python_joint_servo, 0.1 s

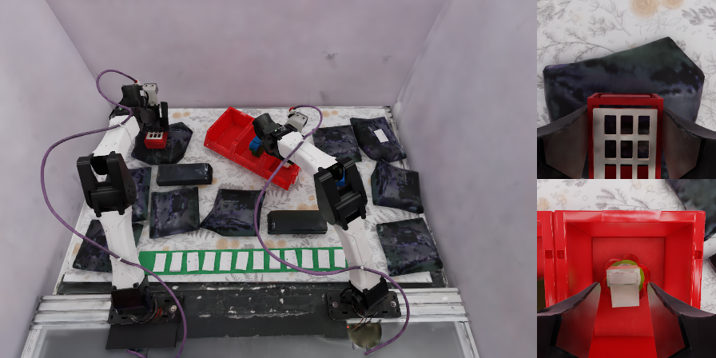R joints 30 132 110 -44 38 55, 490 -116 68, 59 -38 -71, -54 -84 0, 47. L joints 5 138 120 -29 4 4, 609 352 83, 69 -1 -72, -1 -100 0, 64. Camera -126 -34 912, 52 -1 -85, -2 -100 0
right.servo_j([0.529, 2.301, 1.916, -0.773, 0.669, 0.958])
right.gripper.move(0.047)
left.servo_j([0.088, 2.407, 2.102, -0.504, 0.069, 0.073])
left.gripper.move(0.064)

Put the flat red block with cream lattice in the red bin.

right.servo_j([0.523, 2.305, 1.935, -0.799, 0.676, 0.947])
right.gripper.move(0.048)
left.servo_j([0.075, 2.200, 1.962, -0.557, 0.080, 0.068])
left.gripper.move(0.053)
